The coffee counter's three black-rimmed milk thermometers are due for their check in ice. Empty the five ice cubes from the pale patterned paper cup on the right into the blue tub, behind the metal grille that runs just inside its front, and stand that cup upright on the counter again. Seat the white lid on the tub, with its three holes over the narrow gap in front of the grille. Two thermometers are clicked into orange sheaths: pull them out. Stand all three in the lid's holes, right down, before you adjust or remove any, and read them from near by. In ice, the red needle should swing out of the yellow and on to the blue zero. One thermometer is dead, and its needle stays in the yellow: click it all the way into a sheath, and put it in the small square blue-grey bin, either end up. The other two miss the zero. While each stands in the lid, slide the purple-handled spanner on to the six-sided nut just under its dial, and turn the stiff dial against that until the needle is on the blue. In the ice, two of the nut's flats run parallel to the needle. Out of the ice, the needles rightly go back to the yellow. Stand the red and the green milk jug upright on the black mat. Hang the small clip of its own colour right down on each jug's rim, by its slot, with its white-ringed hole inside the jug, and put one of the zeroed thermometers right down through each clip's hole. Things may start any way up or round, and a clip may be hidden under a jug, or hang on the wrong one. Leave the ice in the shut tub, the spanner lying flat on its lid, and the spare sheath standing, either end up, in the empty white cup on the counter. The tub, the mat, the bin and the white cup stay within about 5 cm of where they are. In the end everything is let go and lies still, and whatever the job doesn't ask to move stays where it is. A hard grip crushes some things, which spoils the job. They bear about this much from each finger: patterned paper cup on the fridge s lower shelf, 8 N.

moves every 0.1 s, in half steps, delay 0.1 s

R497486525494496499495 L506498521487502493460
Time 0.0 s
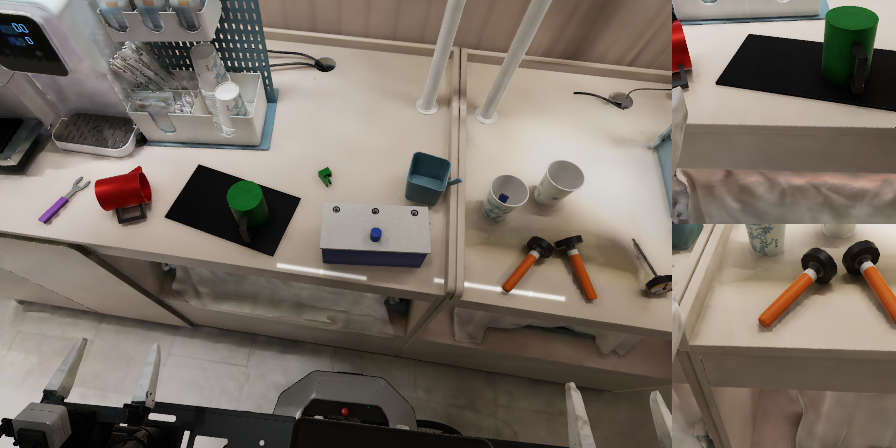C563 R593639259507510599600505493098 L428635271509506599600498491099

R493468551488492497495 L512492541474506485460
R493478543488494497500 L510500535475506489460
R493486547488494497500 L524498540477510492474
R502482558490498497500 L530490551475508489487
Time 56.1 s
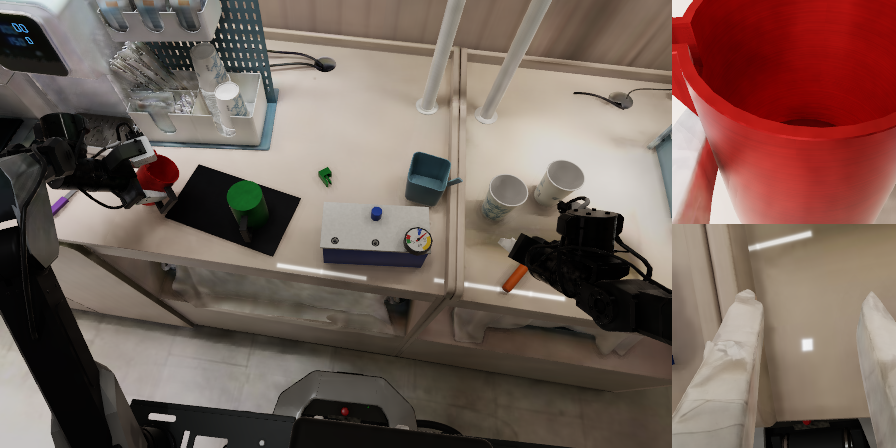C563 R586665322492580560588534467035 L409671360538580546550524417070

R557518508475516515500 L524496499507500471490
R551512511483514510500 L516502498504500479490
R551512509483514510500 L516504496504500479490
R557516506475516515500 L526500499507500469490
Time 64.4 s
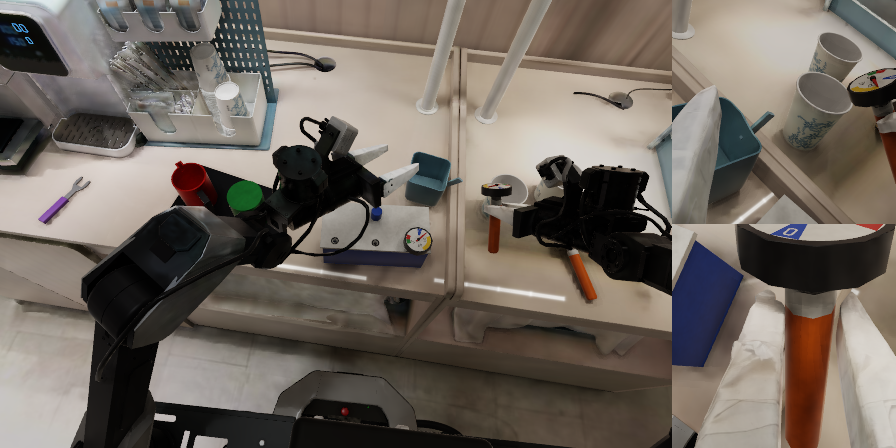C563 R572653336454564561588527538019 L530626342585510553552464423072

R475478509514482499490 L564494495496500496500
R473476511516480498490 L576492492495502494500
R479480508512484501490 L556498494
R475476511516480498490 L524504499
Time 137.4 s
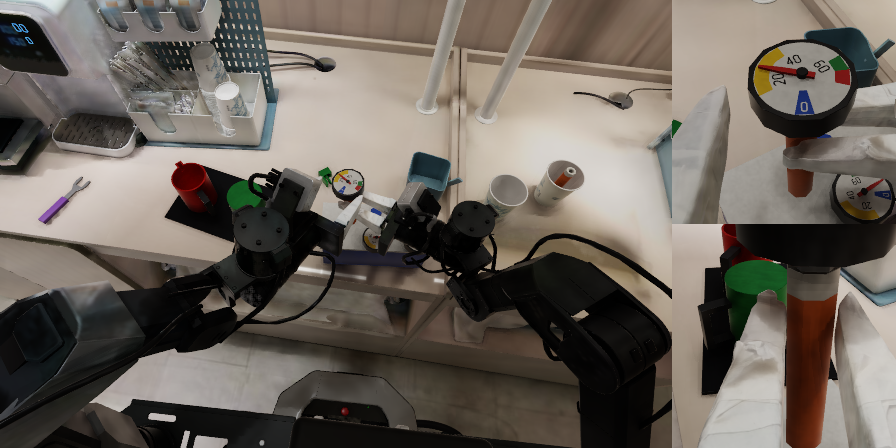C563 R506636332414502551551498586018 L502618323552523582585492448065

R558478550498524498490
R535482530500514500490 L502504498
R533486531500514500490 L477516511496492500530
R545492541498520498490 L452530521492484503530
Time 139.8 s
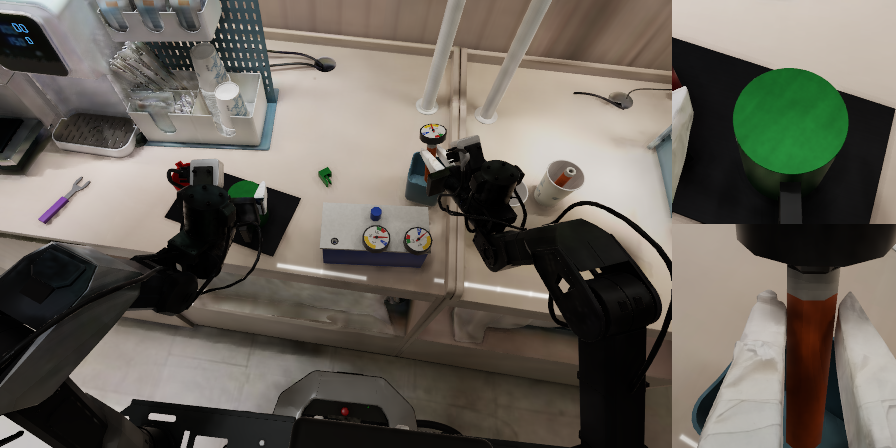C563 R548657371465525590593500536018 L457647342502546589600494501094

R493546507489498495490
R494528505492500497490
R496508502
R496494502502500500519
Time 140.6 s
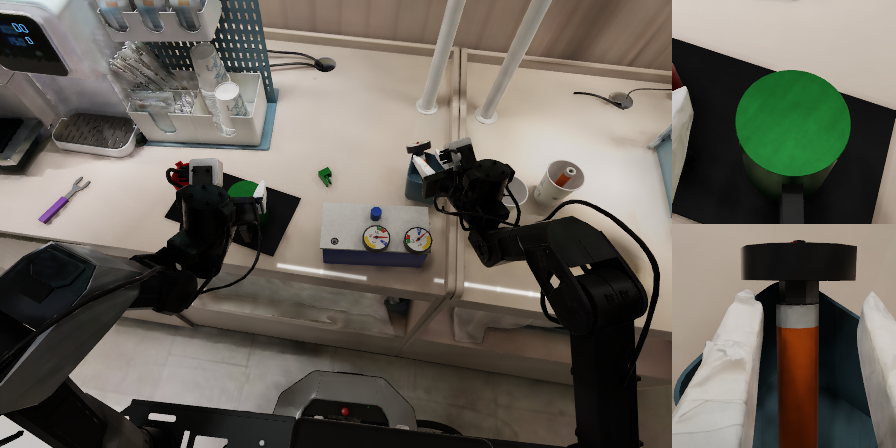C563 R547663373466531589593500536035 L456647342502546589600494501094

R498504500
hold
R505482487
R510466477
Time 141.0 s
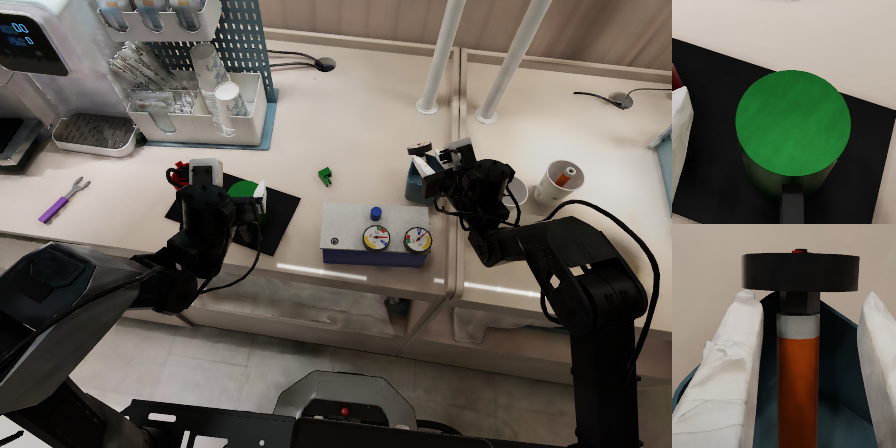C563 R547663372465531588593500537035 L456647342502546589600494501094

R511456475
R508470485
R507484487
R507490487
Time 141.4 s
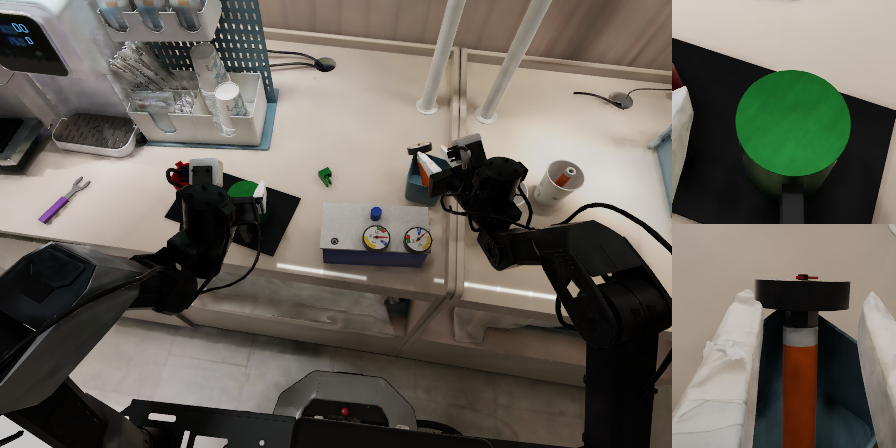C563 R548656369465530589593500537035 L456647342502546589600494501094

R507488487
R507482489
R507484491
R505490491
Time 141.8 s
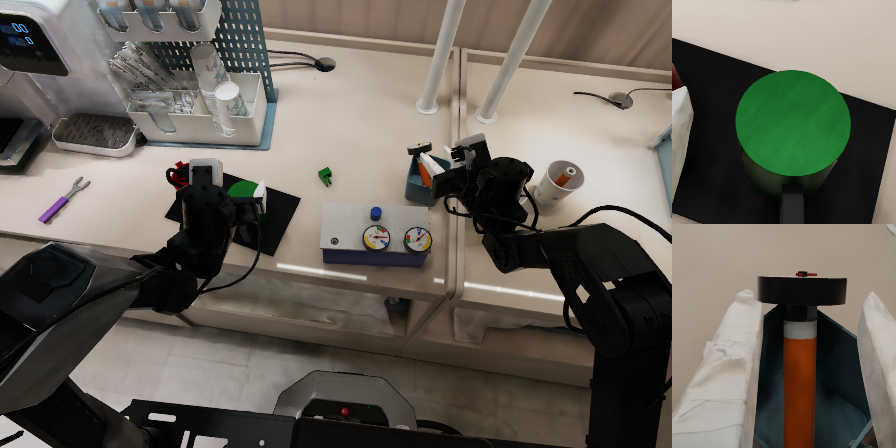C563 R549653367465530589593500537035 L456647342502546589600494501094

R505492491
R505490489
R503494494
R504498498
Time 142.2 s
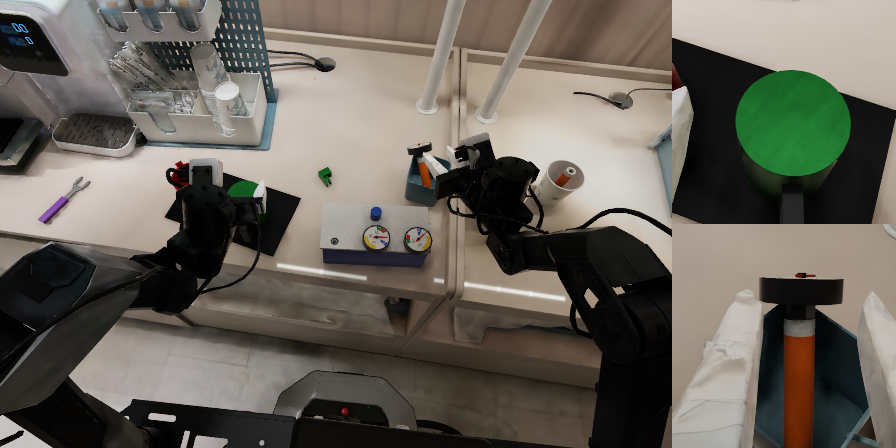C563 R549651365465530589593500537035 L456647342502546589600494501094

R502502498
R502504500
R502504500
hold
R481480494497502512540 L500526502498500502500
R461458488497504525540 L498552504496498504500
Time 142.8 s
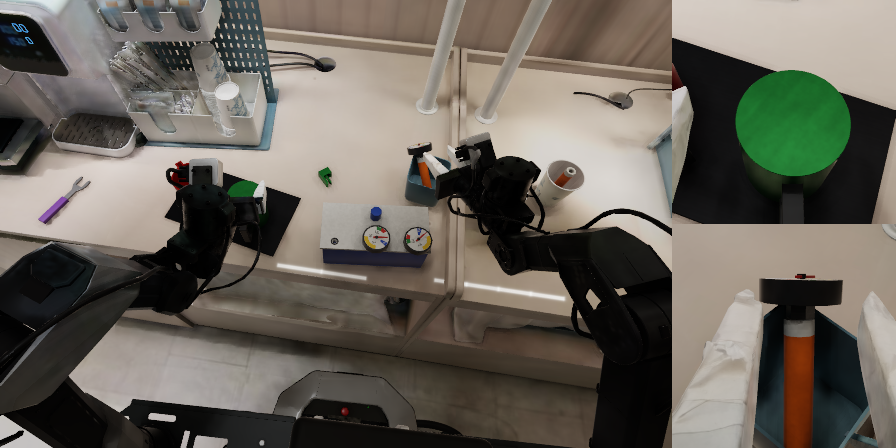C563 R549651365465531588593504536050 L457647343502545590600493501094

R452446487499502524540 L496568502493498509500
R444444486499502526526 L496576502491500509500
R444450486497504530513 L498572504493500507500
R452462487498502522500 L498560502494500505500
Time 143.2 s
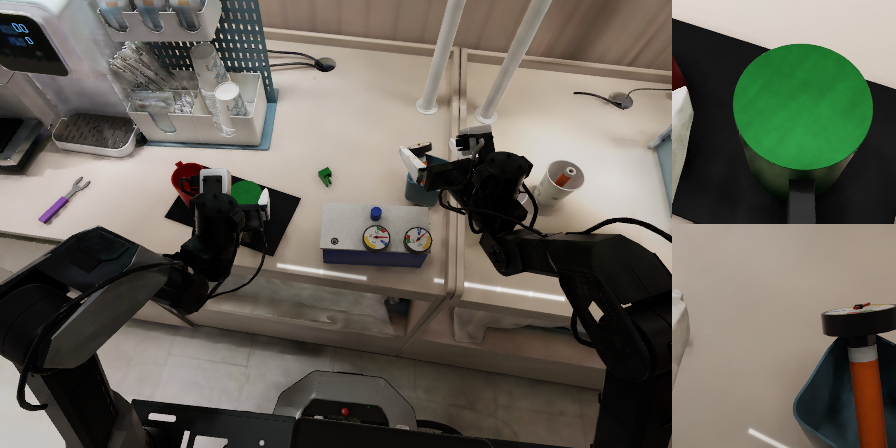C563 R540641362462526589592524532095 L456659344499548588600497503094

R450464485499502524500 L499554512494500505500
R444460484497502532500 L501550524
R454468487500500522500 L502538520
R450470487501502524500 L500530522
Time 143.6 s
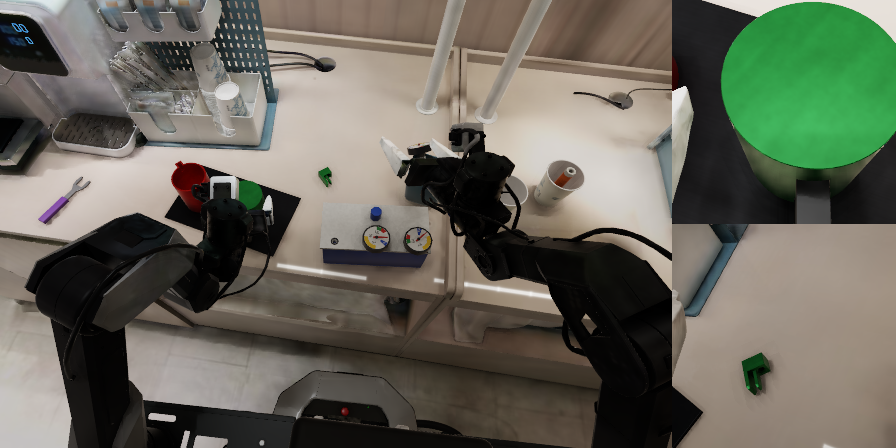C563 R530635359459521589586540531095 L455669347497550586600500504094

R440468484498504534500 L501522530
R455478489500500522500 L498514522
R450480485498500522500 L499510506498502502460
R444478486496506535500 L502502502498502502460
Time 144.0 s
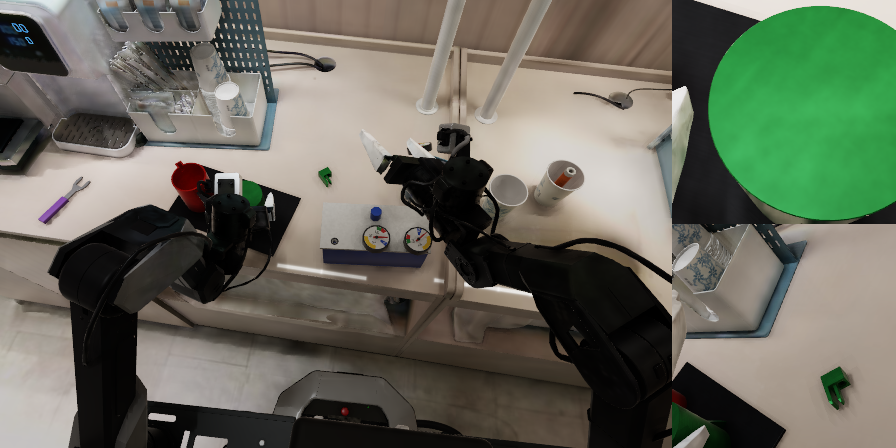C563 R522630357459514590578557526095 L455671351497550586600500503081

R430472481498504538500 L502500502500500500460
R421474476498500538500 L502502500500500500460
R427476478496502539500 L500502498500500500460
R427476480496504539500 L500500500500500500460
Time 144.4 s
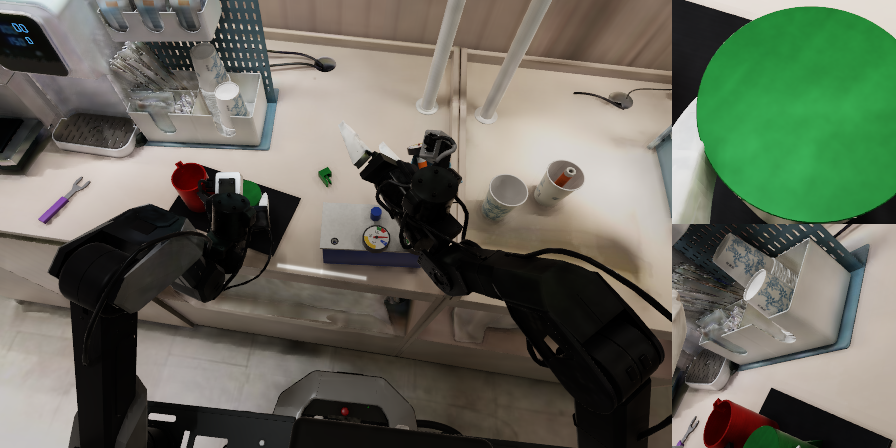C563 R511625354459506591562576522095 L456671351498550586600500503070

R427474478498504538500 L502500500
R427476478498502538500
R431480479498502534500 L500470500
R438482483497502530500 L500440500
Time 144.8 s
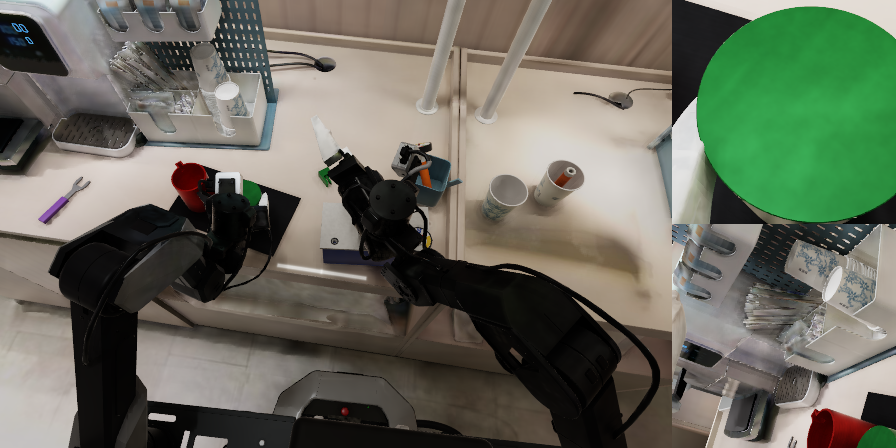C563 R496621350462497593537591518095 L455671351497551586600500503070

R450486485497502525500 L500430500
R473494491499500512500 L505416510507500489490
R490498497 L507420507506498483490
L509432509507496471490
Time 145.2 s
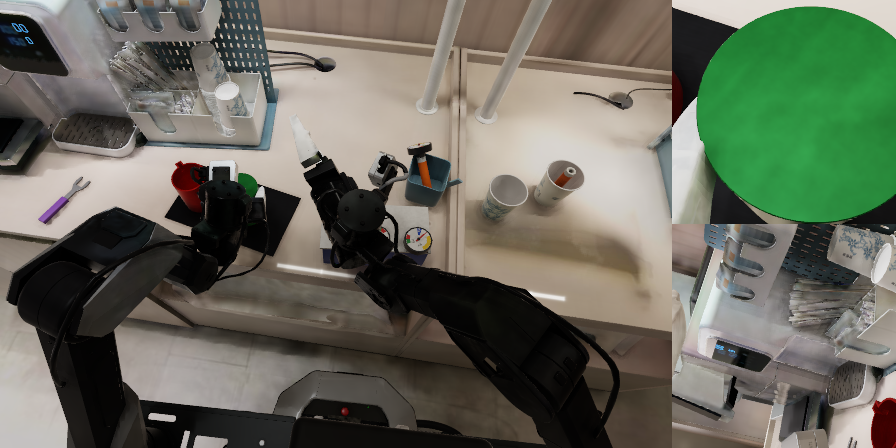C563 R489619348463495593527595516095 L456660350498553585600497504070

L509446511506494463490
L507460509502494462490
L507462509504496461490
L507456511506494461490
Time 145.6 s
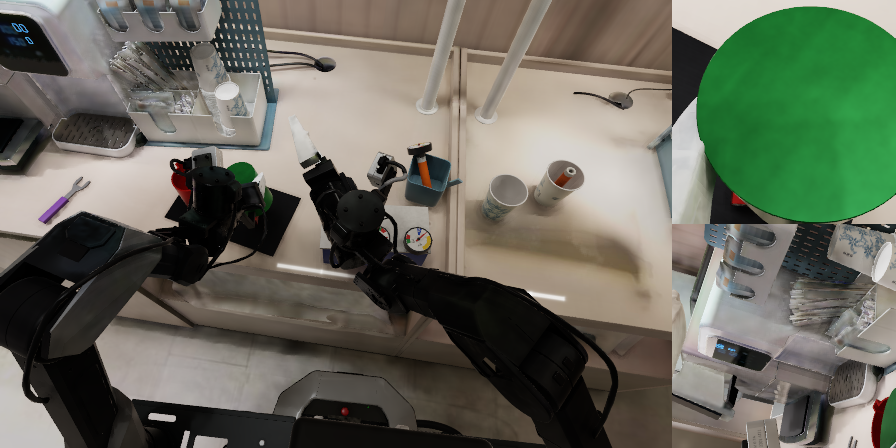C563 R489619348463494593527595517095 L458654351509552585595470508070

L507456511506494461490
L507456511506496461490
L507456509506494461490
L507456509506494461490
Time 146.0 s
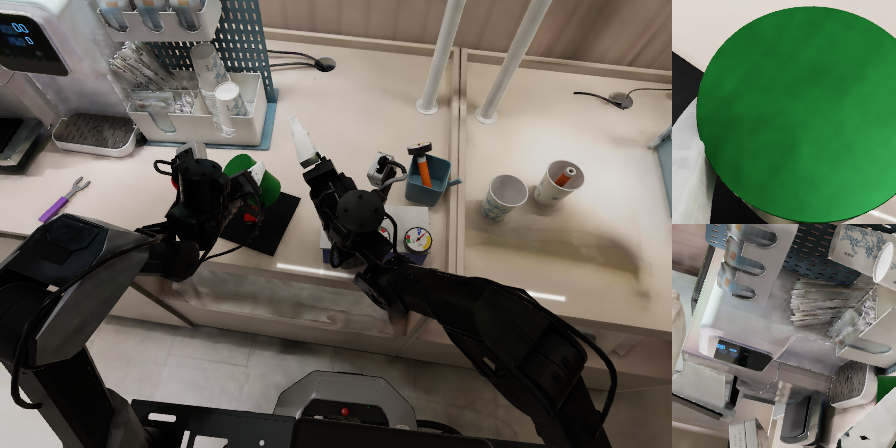C563 R489619348463494593527595517095 L459650353518549585583445514070

L509454511506496461490
L507456509506496461490
L505458510506494461490
L507460507504494461490
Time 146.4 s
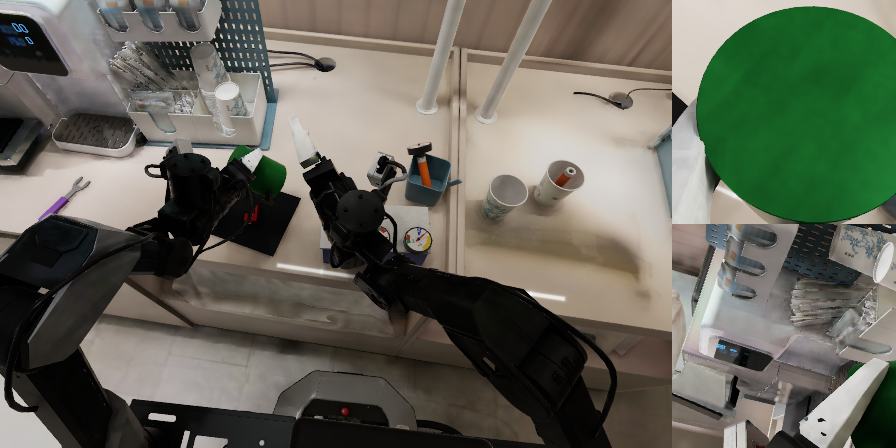C563 R489619348463494593527595517095 L461645354527542587564425517070

L507460505504496461490
L507460507504496461490
L507460507504494461490
L507462507504494461490
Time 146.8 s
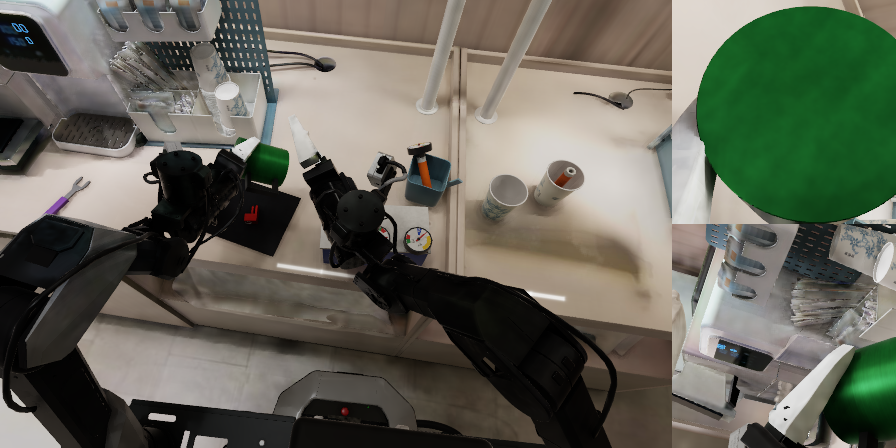C563 R489619348463494593527595517095 L463641355533536587543412520070

L509462507506496461490
L507464507504496463490
L509468505504496463490
L509466505504496461490
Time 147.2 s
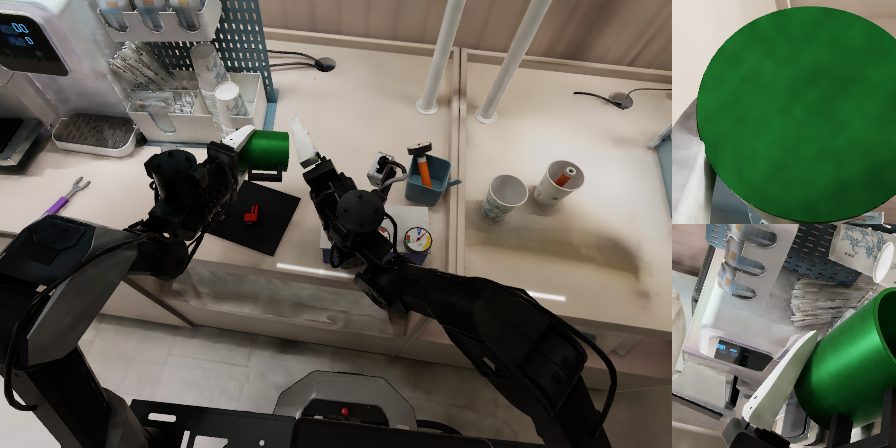C563 R489619348463494593527595517095 L465635356537524590512403521070

L513468505504496461490
L508476503504498479490
L508478503502500482490
L508476503501498476490
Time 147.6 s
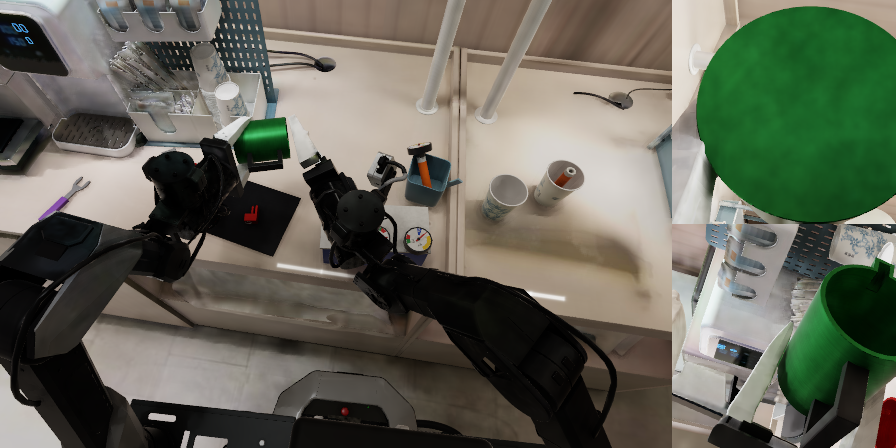C563 R489619348463494593527595517095 L465632357538517591492403522070

L508472503505498475490
L508472503506498477490
L508474503504498477490
L510474503503498475490
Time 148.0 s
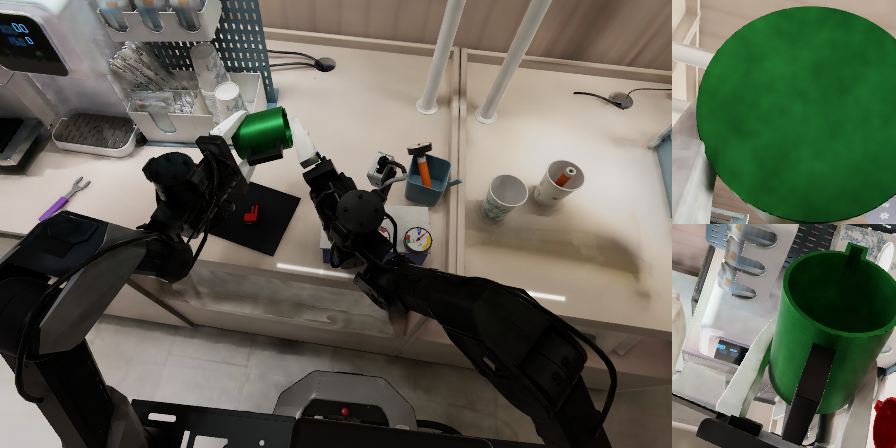C563 R489619348463494593527595517095 L466629358538510592476405521070

L510478501504498481490
L506482499505500493490
L506486499
L504486500
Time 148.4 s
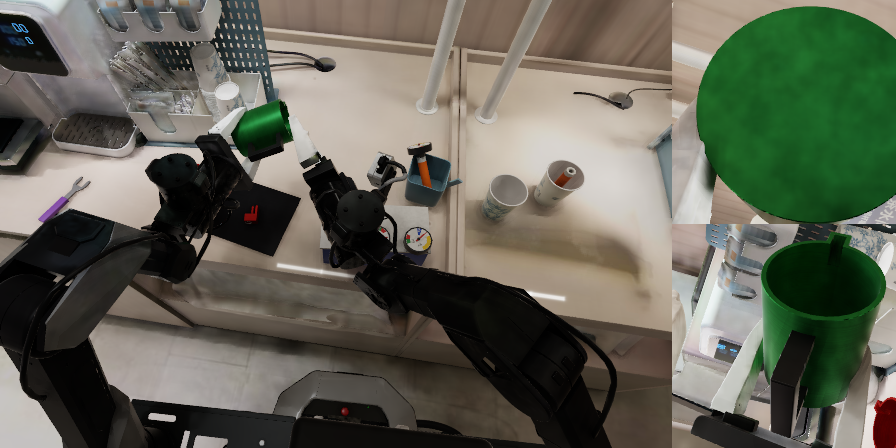C563 R489619348463494593527595517095 L467627359537507593469407520070

L504486500
L504486500
L504488500
L502492498
L502494498
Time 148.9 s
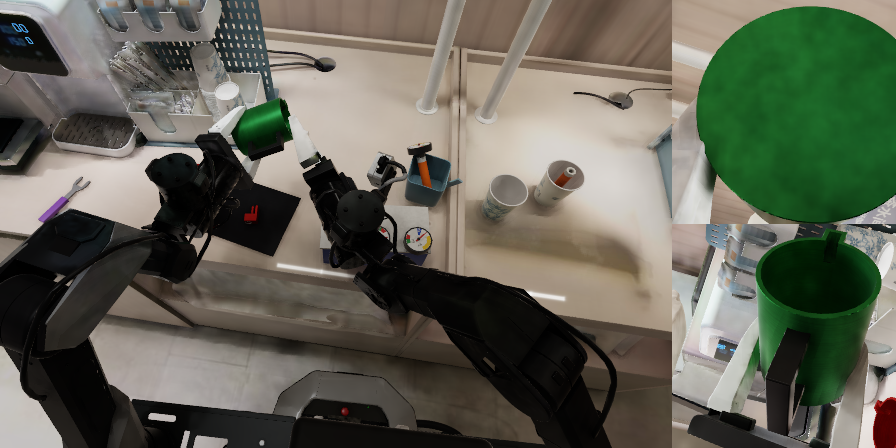C563 R489619348463494593527595517095 L467626359537506593468407519070

L500496500
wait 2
R477510514
R455518527
R455526527498498500500
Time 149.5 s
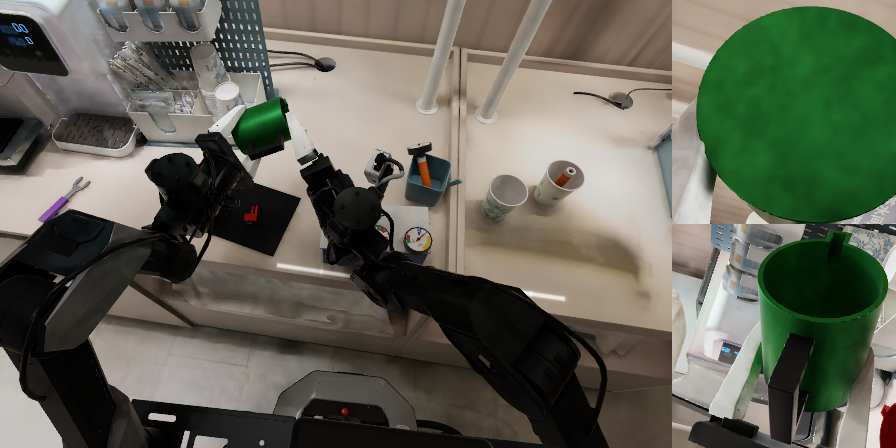C563 R486619351463493593526595517095 L467626358537506593468407518070

R461522526
R469508526
R475498525
R480500520
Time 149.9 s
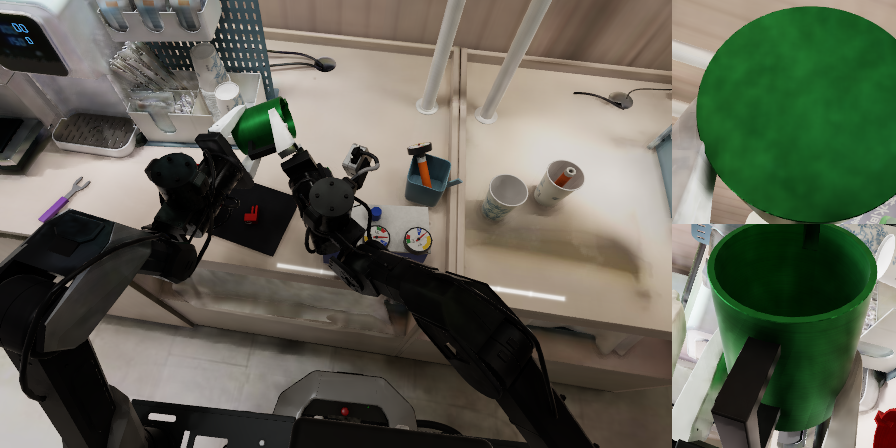C563 R479623356463494593526595516095 L467626359538506593468407518070

R487500511
R491504511
R493502513
R494500515
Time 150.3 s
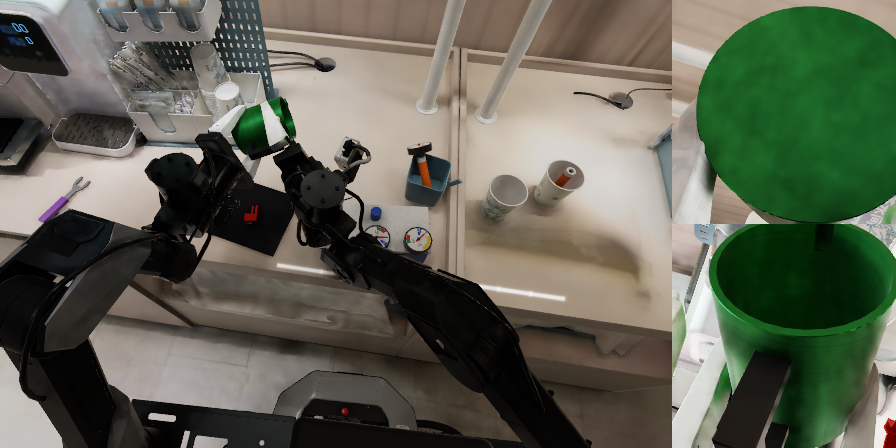C563 R477622358462494592525595517095 L467626359538506593468407518070

R494500515
R496502517
R496500515
R497500508502500500460
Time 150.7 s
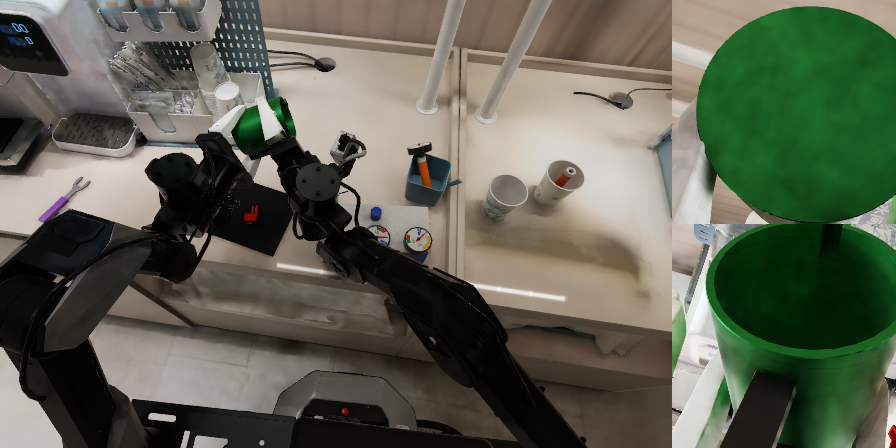C563 R476622361462494592525595517095 L467626359538506593468407518070

R500500504502498500460
R500502502500498500460
R502502502500500500460
R502502502500500500460
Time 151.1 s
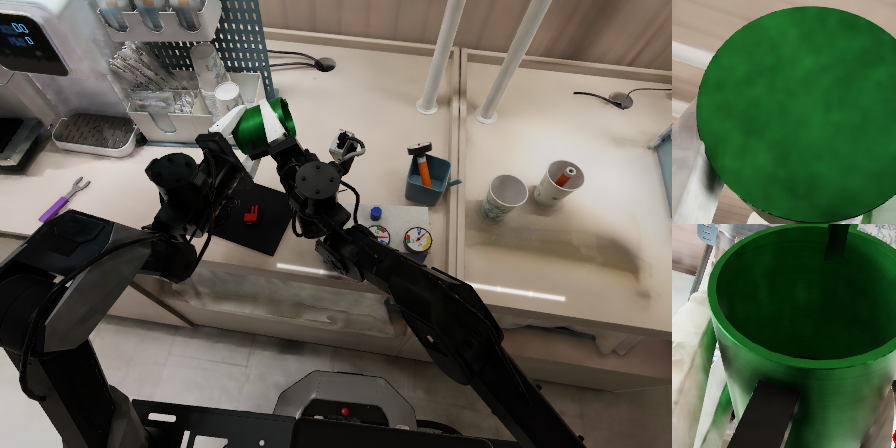C563 R475622361462493592524595518070 L467626358538506592469407519070

R502502502500500498460
hold
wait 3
L500500500500500498526
L500500500500500500526
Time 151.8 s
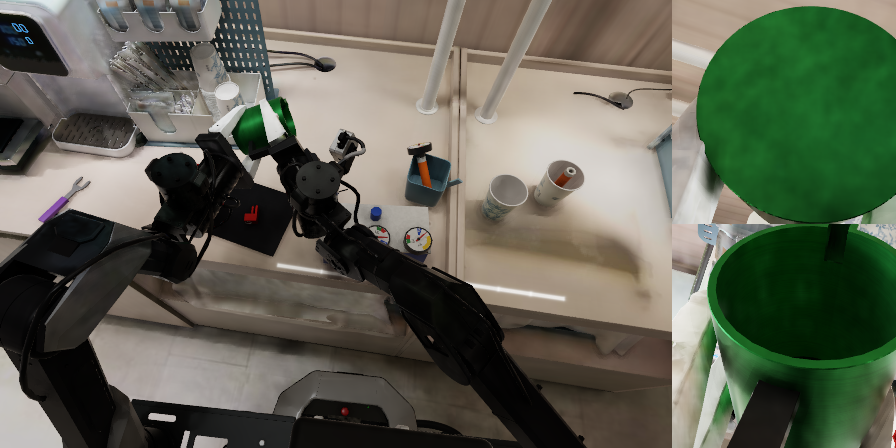C563 R475622361461493592525595518070 L467626358538505592468407518074

L500502498498500500521
R498496498 L500508498496500500505
R498492498
R498492496
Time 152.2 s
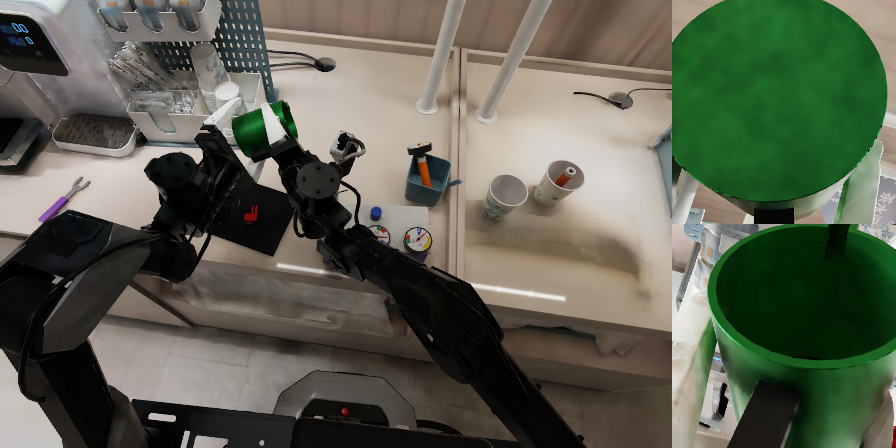C563 R476624362461495592526595517070 L467625358538505592468407518095

R498494496 L500504500
R500494498 L492502481
R500492500 L482500462
R500494500 L467500455
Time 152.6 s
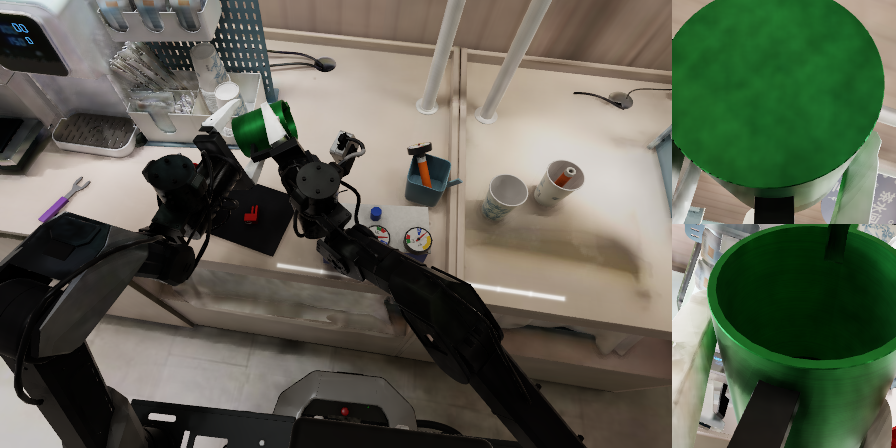C563 R476624362462494592526595517070 L466625355538505592468407518095

R500496500 L455508459
L442520462
L434524465
L449520479
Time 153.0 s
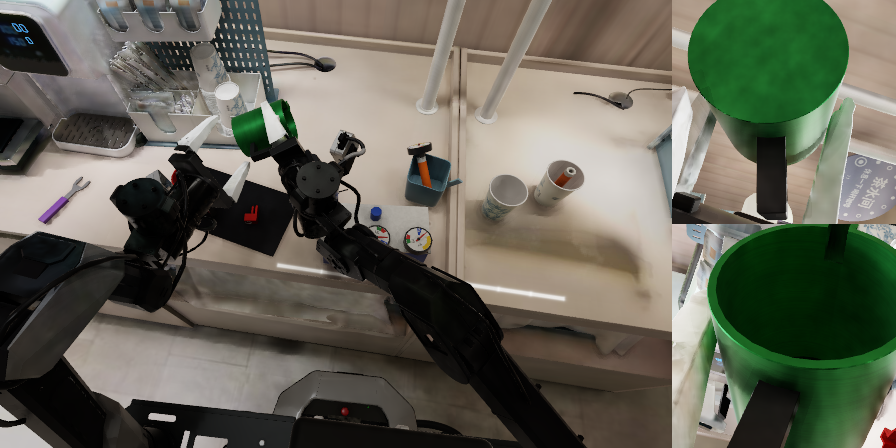C563 R476624362462494592526595517070 L457626347539504592468407518095

R517500492504498485490 L477538488487498513460
R533502484511494471490 L499560490475500525460
R544502481512494464490 L505566487469500526464
R551504484512496464490 L509562487469500526483
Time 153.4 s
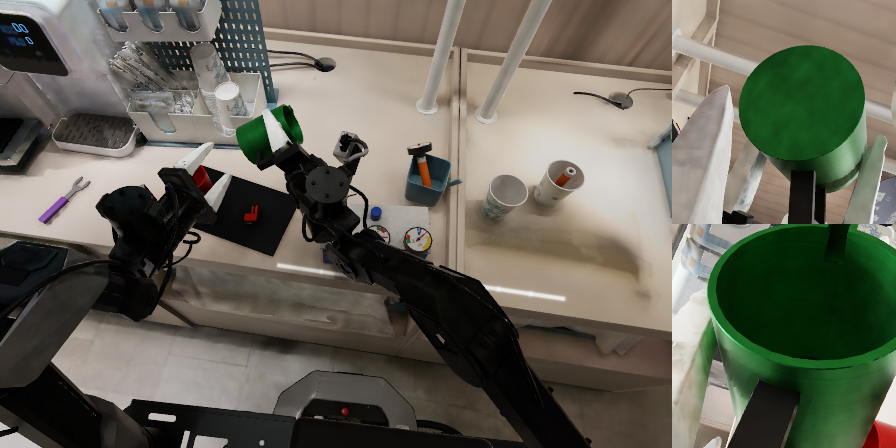C563 R480625359458496590542588524070 L453636344536522591480407531052

R547510485510494465490 L509562487469500526494
R544512483510494465490 L509562487469500526500
R546512483510496465490 L509566487469500526500
R546510481510494465490 L511568487469502527500
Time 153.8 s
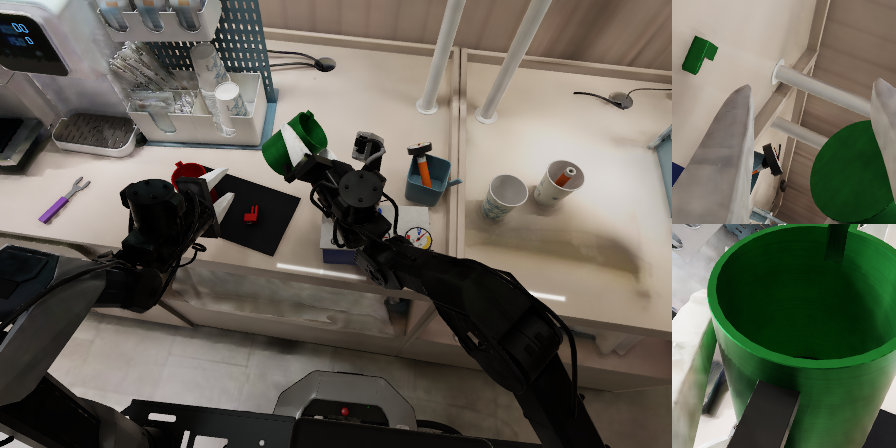C563 R489627355453500588562571533070 L454648342529547583496414550046

R544508481510494465490 L509568487469502527500
R544508483510494465490 L509572487467502526500
R544510483510494465490 L509572487467502526500
R546510483510494465490 L508572485467500528500
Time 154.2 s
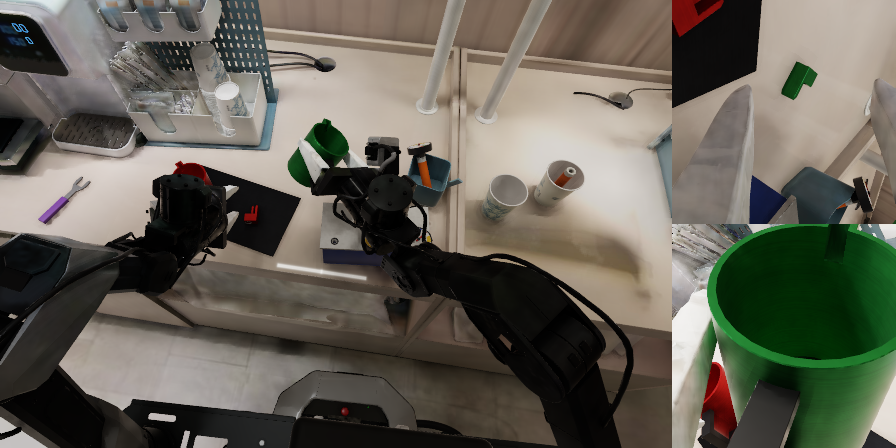C563 R497629352449506586577549542070 L455660339518568571511427567046

R544510483510494465490 L508574485467500528500
R542508483510496467490 L510570485467502526500
R527504489508498481490 L507548491478502516500
R523504489504496483490 L507540491483502514500
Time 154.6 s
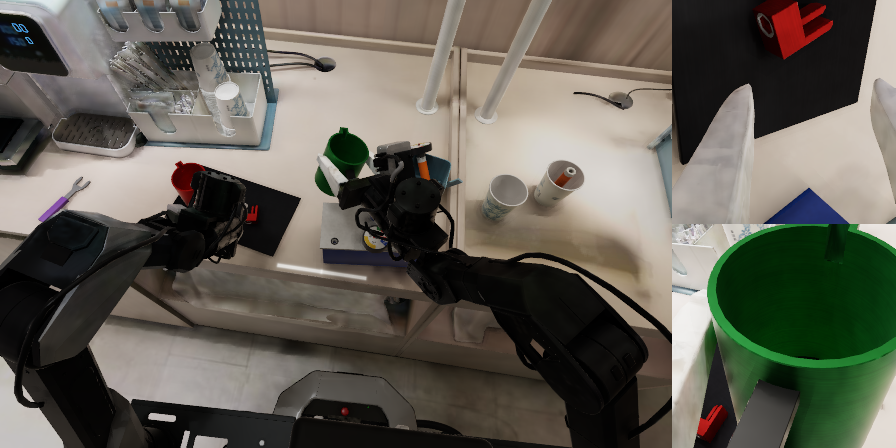C563 R504631349449511585584528547070 L456671337506582557521444580046

R523508489506496479490 L503542490482500516500
R525508491506498479490 L505544489480502516500
R519506492504498485490 L503538492483502514500
R517504492503498488490 L501522494492516515500
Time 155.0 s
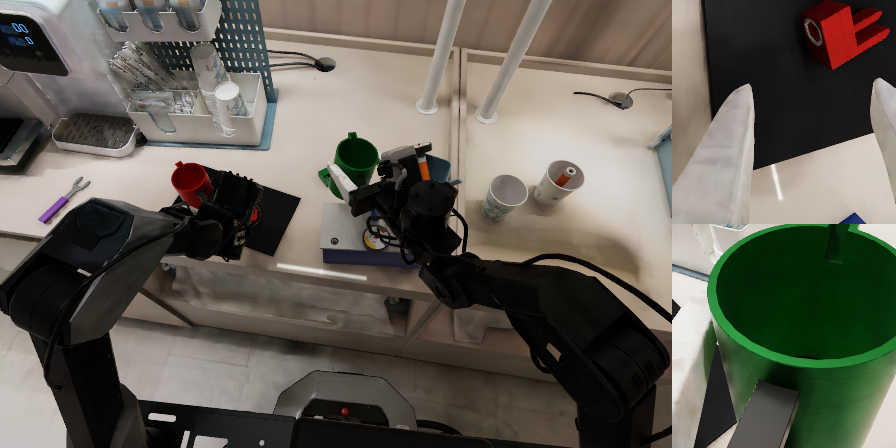C563 R508632347448514584585515550070 L456676336499587549526453584046

R517504494503498488490 L502512496496530519500
R517502494503498488490 L500508496496532519500
R515506494503498488490 L500508496496530517500
R515506492503498488490 L500508496496530517500
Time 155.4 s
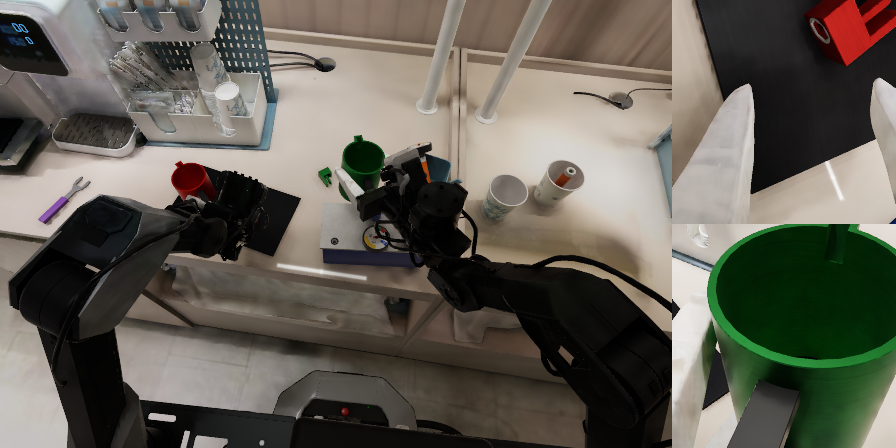C563 R511633346449517584586505551070 L456677336498588547550460577046

R515506492503498488490 L500508496498530516500
R510504495501498492490 L500508496497556530500
R504502500 L499508494495584547500
L500508496495590549500
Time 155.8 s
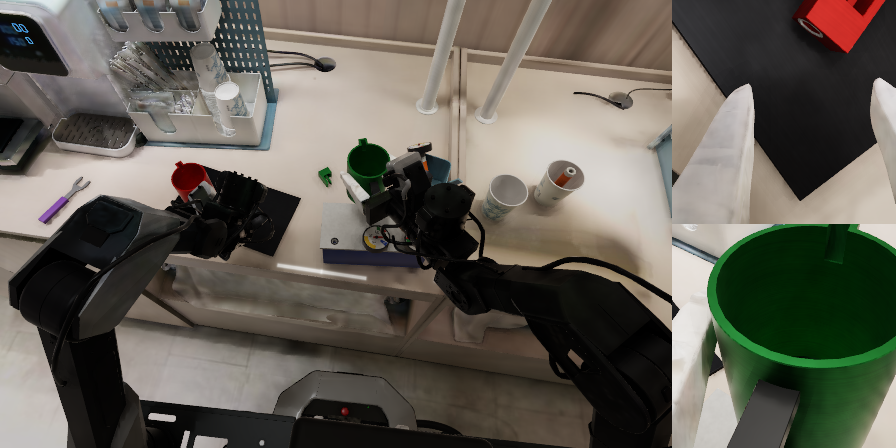C563 R513633345449519584585500552070 L456677336497588548585477547046

L500508496495590549500
L499508494495590549500
L499508494495590549500
L500508496495590549500
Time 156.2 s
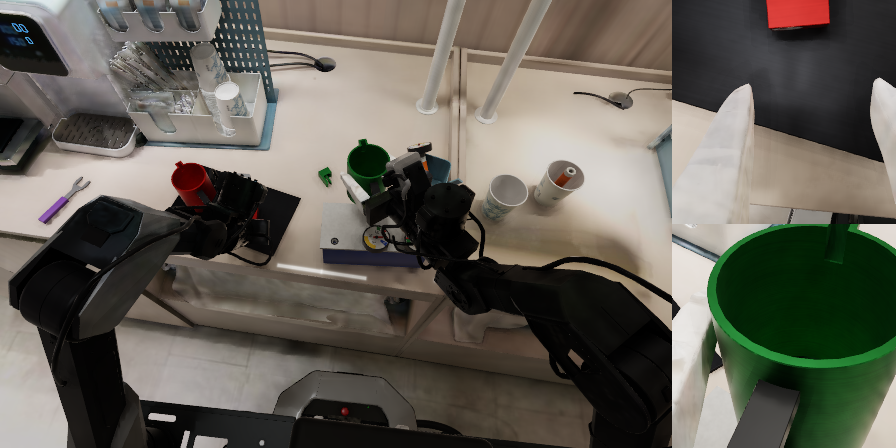C563 R513634345449519584585500552070 L456678336497588547597514479046

L500506496495590549500
L498506496495590549500
L497508494495590549500
L498508496495590549500
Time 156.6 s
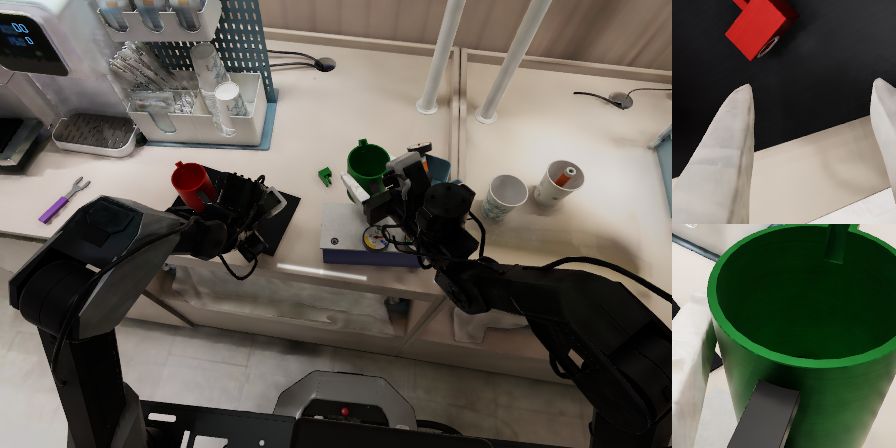C563 R513634345449519584585500552070 L457678336498588548558540429046

L498506496493588549500
L496506496495588549500
L498506498495590549500
L496508496495590549500
